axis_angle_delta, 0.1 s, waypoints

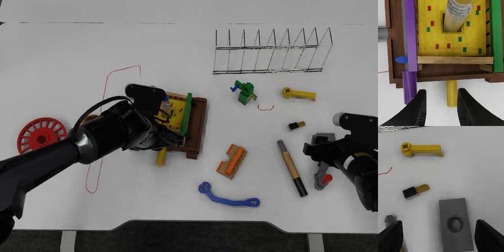R 299 -317 111, 66 -2 -75, -10 -99 -6, 69. L 306 85 108, 30 -7 -95, -20 -98 1, 29. Camera -7 -10 853, 42 1 -91, 2 -100 -1

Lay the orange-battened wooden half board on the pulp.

right position: 0.1 -1.7 -3.8; rotation: -0.52 0.47 0.72 6.6; gripper: 7.0
left position: 0.1 -4.6 0.4; rotation: -0.21 -0.78 -0.59 6.3; gripper: 3.0
